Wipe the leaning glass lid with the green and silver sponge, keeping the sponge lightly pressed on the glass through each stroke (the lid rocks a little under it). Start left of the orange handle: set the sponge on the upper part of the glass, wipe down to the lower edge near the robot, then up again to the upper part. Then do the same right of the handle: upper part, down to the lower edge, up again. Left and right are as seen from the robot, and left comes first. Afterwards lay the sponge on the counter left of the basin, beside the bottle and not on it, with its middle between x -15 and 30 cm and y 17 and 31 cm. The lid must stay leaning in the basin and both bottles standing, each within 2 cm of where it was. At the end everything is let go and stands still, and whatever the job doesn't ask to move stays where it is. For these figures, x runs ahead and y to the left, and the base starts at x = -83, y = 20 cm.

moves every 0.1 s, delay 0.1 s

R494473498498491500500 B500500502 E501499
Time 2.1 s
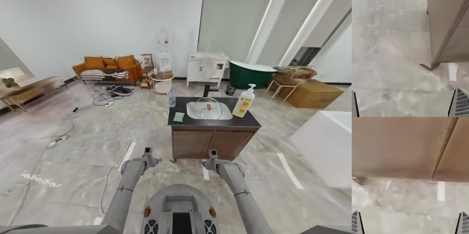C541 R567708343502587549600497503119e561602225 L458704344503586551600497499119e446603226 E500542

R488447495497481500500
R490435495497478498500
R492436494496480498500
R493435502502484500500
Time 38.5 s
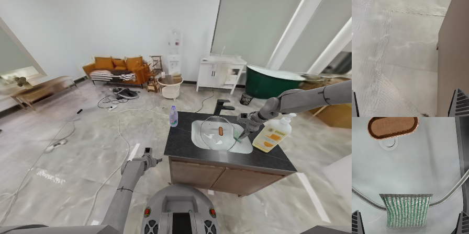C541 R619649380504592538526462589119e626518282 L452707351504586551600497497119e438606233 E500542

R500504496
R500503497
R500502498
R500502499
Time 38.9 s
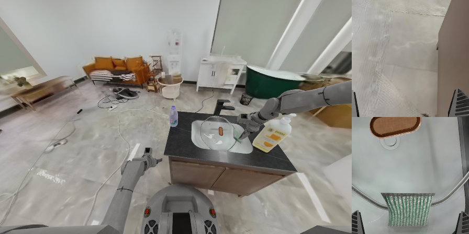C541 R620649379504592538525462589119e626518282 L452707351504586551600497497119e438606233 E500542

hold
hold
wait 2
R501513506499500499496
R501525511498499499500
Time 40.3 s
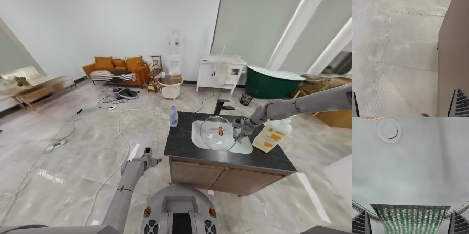C541 R621667384505594535524465591099e621531291 L452707351504586551600497497119e438606233 E500542

R497499503501500501494
R497499503501500501494
R497499503500500501494
R497498503500500500494
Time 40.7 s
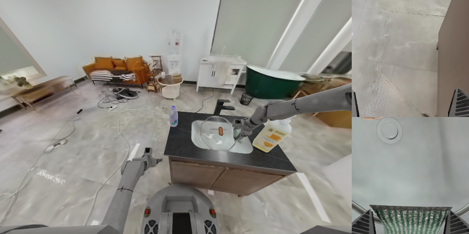C541 R621667384505594535524465591089e621531291 L452707351504586551600497497119e438606233 E500542

R497499503500500500494
R499500502500501500494
R500499502501501500494
R501500500500500500494
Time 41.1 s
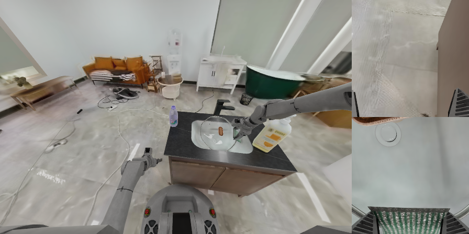C541 R620667385505594535524465590080e620531292 L452707351504586551600497497119e438606233 E500542

R501501499500500500494
R501500500500500500494
R500500500500500500495
R500500500500500500495
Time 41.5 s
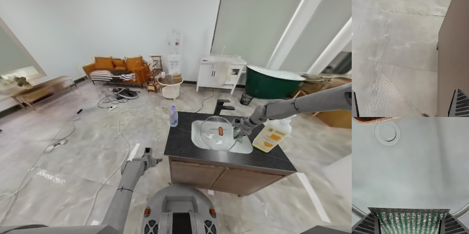C541 R620667385505593535525465590077e621531291 L452707351504586551600497497119e438606233 E500542

R500500500500500500507
hold
hold
hold
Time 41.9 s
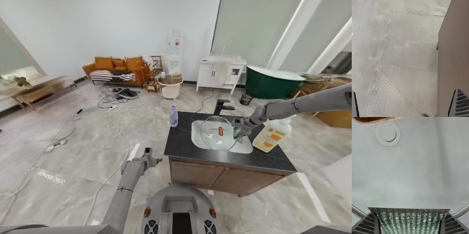C541 R620666385504593535525465590077e621531291 L452707351504586551600497497119e438606233 E500542

R499492498
R497484496
R493473495
R489467493
R483461493
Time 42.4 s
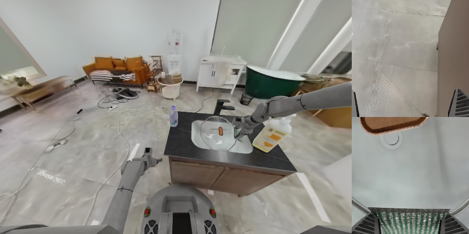C541 R618660382505594535524465591077e623526288 L452707351504586551600497497119e438606233 E500542

R480458493
R479456493
R480455492e508485482
R488472496e506494488
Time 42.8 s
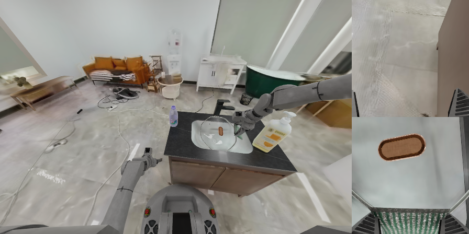C541 R610644378505594534524465591077e625517283 L452707351504586551600497497119e438606233 E500542

R495489502
R499498501
hold
hold
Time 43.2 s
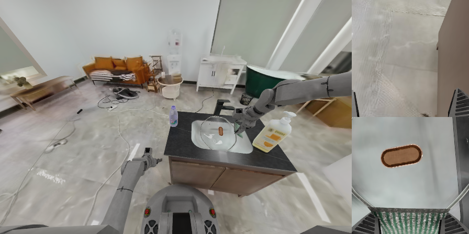C541 R608639377505593535524465590076e626515281 L452707351504586551600497497119e438606233 E500542

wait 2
R477496496501489495500
R455492491502478489500
R445491488502473486500
R446491487502473486500
R447492486502473486500e480482524
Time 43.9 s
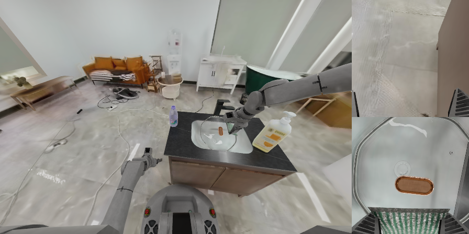C541 R591636374507592540492461592076e622509286 L452707351504586551600497497119e438606233 E500542

R447492487502473486500e475483527
R444495486502473486500
R443497484502473486500
R442503483501473486500
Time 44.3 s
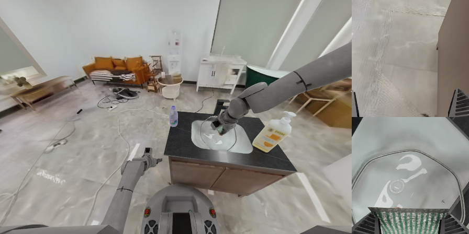C541 R569632370509588546452463580076e611502297 L452707351504586551600497497119e438606233 E500542

R442507482501474487500
R444512480501475487500
R444515479501475487500e432499532
R443516479501475487500e426501527
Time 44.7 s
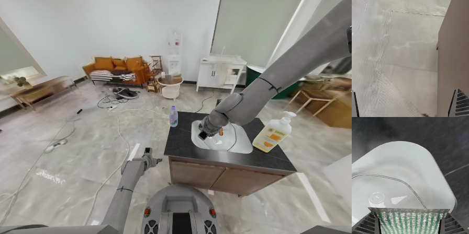C541 R546633365507585552422472556076e591499311 L452707351504586551600497497119e438606233 E500542

R442516480502475487500
R443516481502476487500
R443516480501476487500
R446518483501477489500
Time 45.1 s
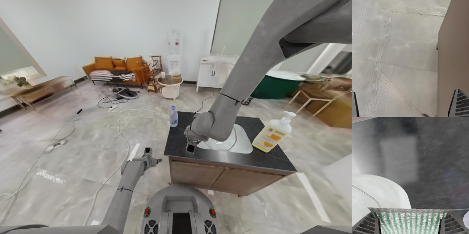C541 R523638358504583556404487526076e563501318 L452707351504586551600497497119e438606233 E500542

R449521483501479490500
R465526488501487494500
R478531492500494497500
R490530496
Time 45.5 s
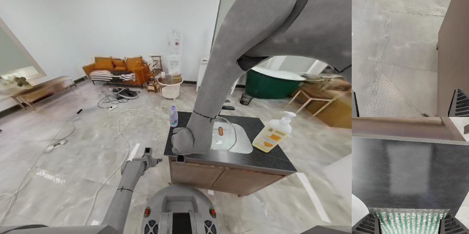C541 R506645353500581558400498504076e543506317 L452707351504586551600497497119e438606233 E500542

R493527498e501531506
R497520499e508526507
R502516498
R503509499
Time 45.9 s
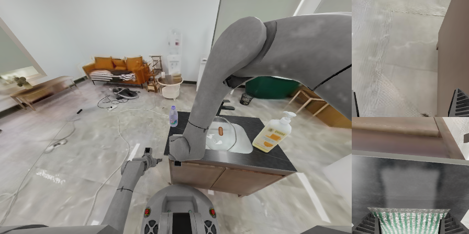C541 R503654353500581558400499502076e542516318 L452707351504586551600497497119e438606233 E500542

R502504500
R501502500
R501502500
R501502500
hold
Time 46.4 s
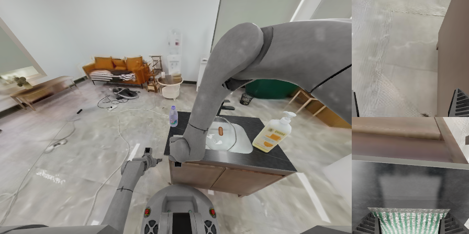C541 R503655353501582558400499503076e542518318 L452707351504586551600497497119e438606233 E500542

hold
hold
R500500500500500500528
R500500500500500500528
R500500500500500500516
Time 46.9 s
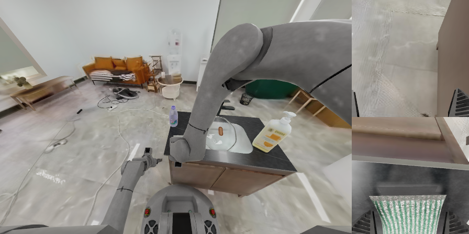C541 R504655353501582558400499503095e542518318 L452707351504586551600497497119e438606233 E500542

hold
hold
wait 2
R500486501498500500508
R500472501497500500508
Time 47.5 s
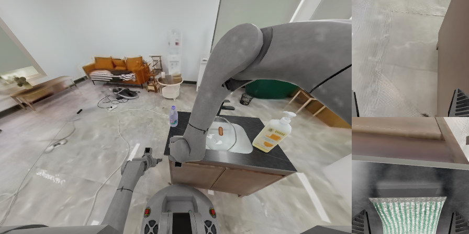C541 R504655353501582557400499503105e543516318 L452707351504586551600497497119e438606233 E500542

R500474506489500501508
R502483510481500501505e547464501
R500485515478500501505e547476501
R499486515477501502500
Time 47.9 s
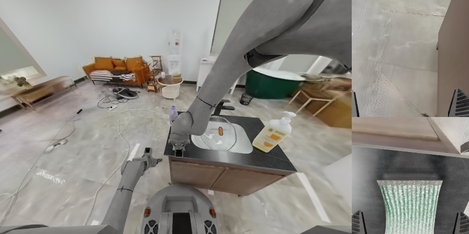C541 R504648354500591540400499502114e554505319 L452707351504586551600497497119e438606233 E500542

R498487514477501502505
R499488512477501502500
R498495504486500501500
R497499499495500501500
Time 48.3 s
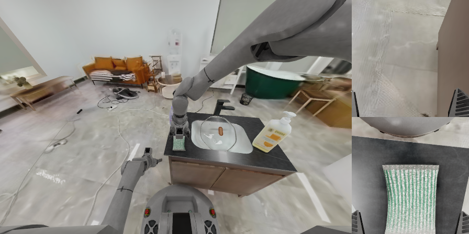C541 R505644359499599512400499503119e564507320 L452707351504586551600497497119e438606233 E500542

R496500496
R497499498
R497499498
R497499497
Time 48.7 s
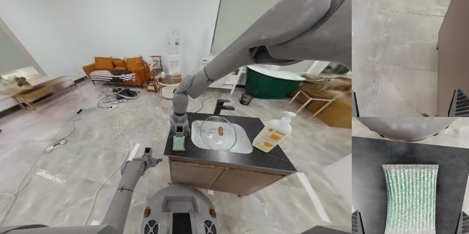C541 R504644359499600510400498503119e564509320 L452707351504586551600497497119e438606233 E500542

R499500498
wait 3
R500515501495499500495
R500529503491499500495
R501534502493500500494
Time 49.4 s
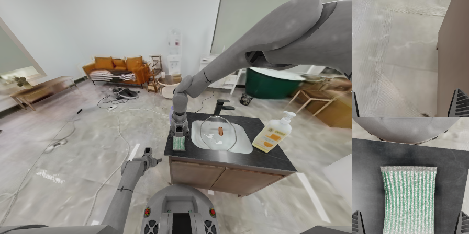C541 R504647360498600505400498503116e564513321 L452707351504586551600497497119e438606233 E500542

R502533499497500500494
R503524500499499500494
R503515500500500500494
R503507502500500499494
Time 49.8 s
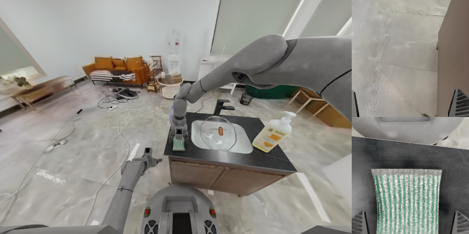C541 R503657359497600500400497503106e561524322 L452707351504586551600497497119e438606233 E500542

R503504503500500499494
R503502502500500499494
R503501501501500499494
R503501502501500500494
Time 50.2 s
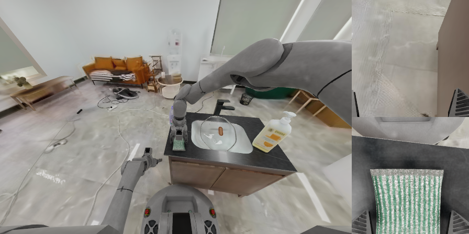C541 R503658359497600500400497503096e561526322 L452707351504586551600497497119e438606233 E500542

R503500504501500500494
R503500504501500499494
R501499503501500499494
R501500502500500500494
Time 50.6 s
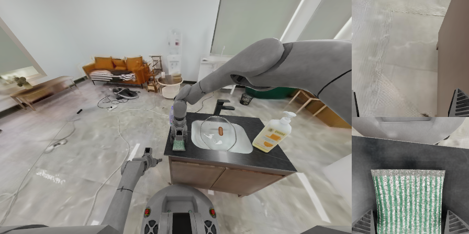C541 R504658359498600500400498503086e561525322 L452707351504586551600497497119e438606233 E500542

R501500501500500500494
R501501499500500500494
R500501499500500500494
R500500501500500500494
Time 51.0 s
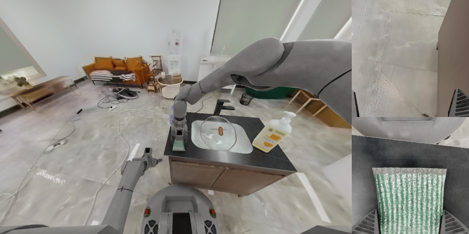C541 R504658359498600500400498502076e561525322 L452707351504586551600497497119e438606233 E500542

R500500501500500500494
R500500500500500500494
R500500499500500500494
R500500499500500500495
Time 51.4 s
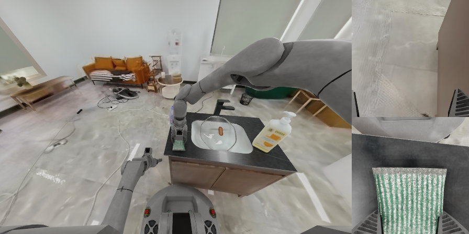C541 R504658360498600500400498503070e561525322 L452707351504586551600497497119e438606233 E500542

R500500501500500500495
R500500501500500500507
hold
hold
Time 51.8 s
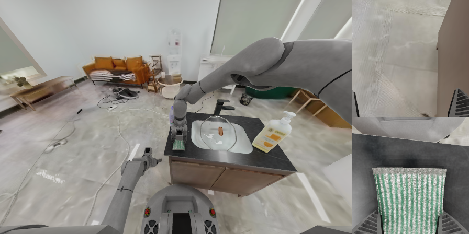C541 R504658360498600501400498503070e561524322 L452707351504586551600497497119e438606233 E500542

hold
R500481499503511500500
R500462500506523500500
R505461509507531502500
R511473514506535503500
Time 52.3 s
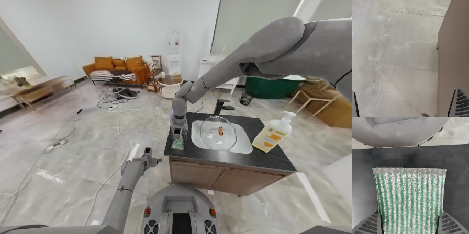C541 R505650359498600505403497524070e564517321 L452707351504586551600497497119e438606233 E500542

R515486516505537504500
R517493516504537505500e513491497
R519497515504536505500e512495498
R521498516504536504500
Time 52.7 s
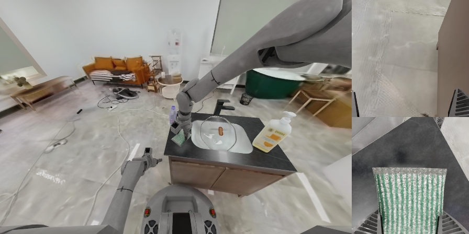C541 R510646363496599512428489569070e571511320 L452707351504586551600497497119e438606233 E500542

R519498515504537504500
R519500513503537504500
R521501511503536504500
R522501511503536504500
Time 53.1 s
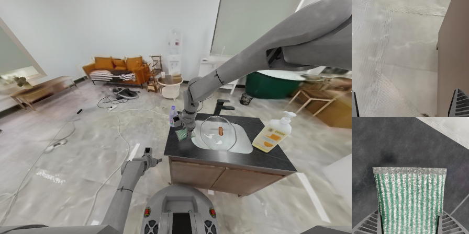C541 R517644369498598519473481594070e576514320 L452707351504586551600497497119e438606233 E500542

R522502511502537504500
R523503511502537504500
R524503511502537504500e507520499
R524503510502537504500e506516499
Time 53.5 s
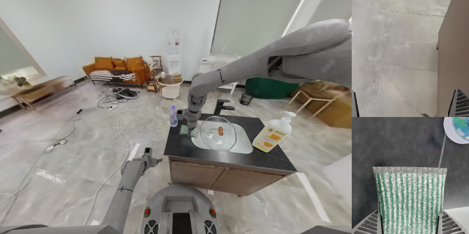C541 R525644374503597523526477594070e580522320 L452707351504586551600497497119e438606233 E500542

R520500513503536504500
R521501513503536504500
R526503517505536505500
R530503523507536505500
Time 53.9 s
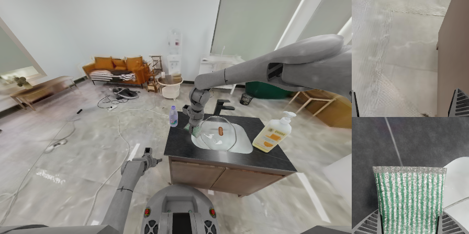C541 R533644379510596525570476567070e583528319 L452707351504586551600497497119e438606233 E500542

R540504528509536504500
R548506532510535504500
R553508532511535504500e518504492
R554508532511536504500e511503495
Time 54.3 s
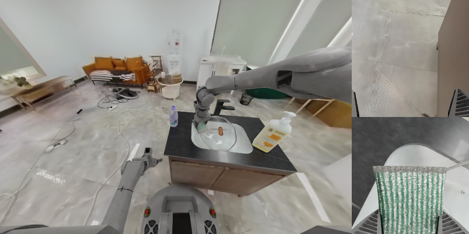C541 R549646390518593531595475521070e590533316 L452707351504586551600497497119e438606233 E500542

R546506541508529504500
R542512543505523504500
R525522527501512502500
R510527514499503501500e479517505
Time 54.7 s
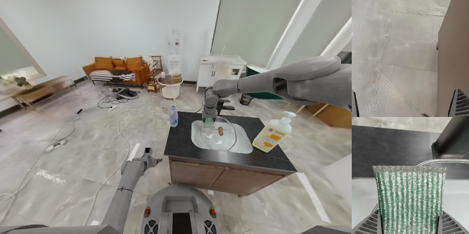C541 R568650406526591532596479481070e590537315 L452707351504586551600497497119e438606233 E500542

R501522505e485510504
R499513503
R498508499
R499505497
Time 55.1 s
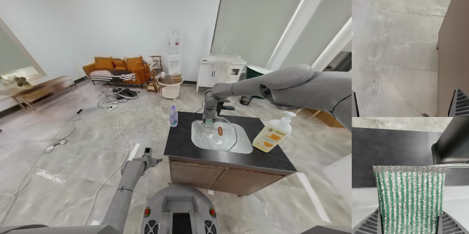C541 R570656410526591532596480480070e585541317 L452707351504586551600497497119e438606233 E500542

R499503497
R500503497
R500503497
R499502497
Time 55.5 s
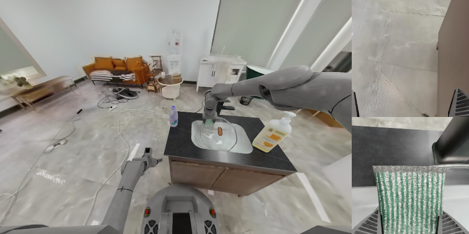C541 R570657410526591532596480480070e584542317 L452707351504586551600497497119e438606233 E500542

R499502498
R500501499
hold
hold
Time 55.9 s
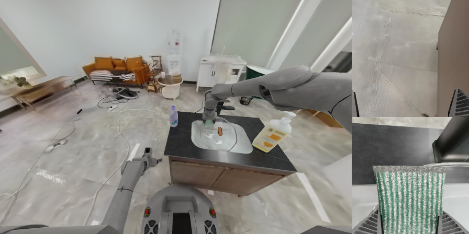C541 R570657409526592531596480481070e584541317 L452707351504586551600497497119e438606233 E500542

hold
Re496486504
Re489474508
R496493507e483468510
R493491509
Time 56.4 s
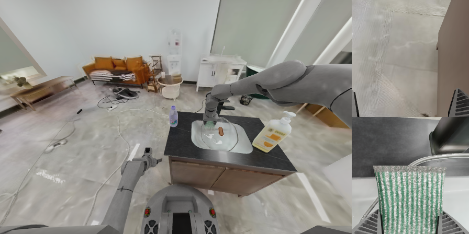C541 R571659407526592529596480480070e583537318 L452707351504586551600497497119e438606233 E500542

R493492509
R498496505
R495498503
R495498503
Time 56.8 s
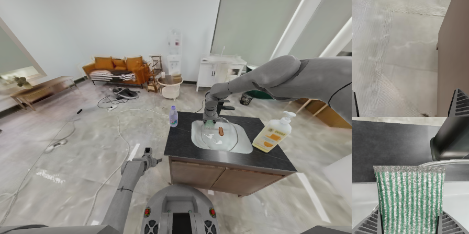C541 R571658409526592530596479480070e580533319 L452707351504586551600497497119e438606233 E500542

R497498503
R499498503
R500498502
hold
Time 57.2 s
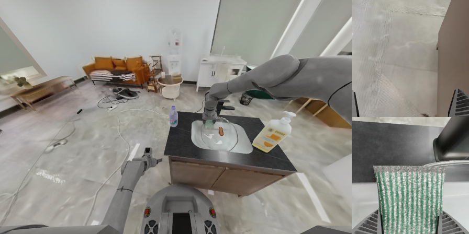C541 R570657409526592531596480481070e580533319 L452707351504586551600497497119e438606233 E500542

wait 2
R500502499
R500503499
R500503499
R500504499499499501500e507513497
R500505498e508516496
R500500500500500500500
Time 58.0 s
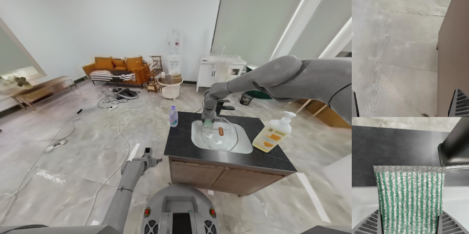C541 R568657410524592532596481482070e581534319 L452707351504586551600497497119e438606233 E500542

R500500500
hold
hold
hold
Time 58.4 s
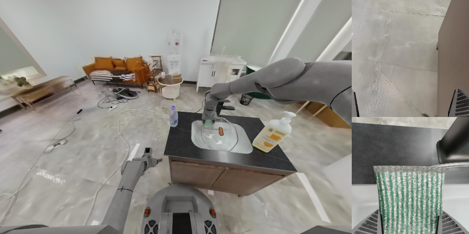C541 R569657410524592532596481482070e582535318 L452707351504586551600497497119e438606233 E500542

R502500499499500500500
R504502496497500501500
R503504496
R500506497
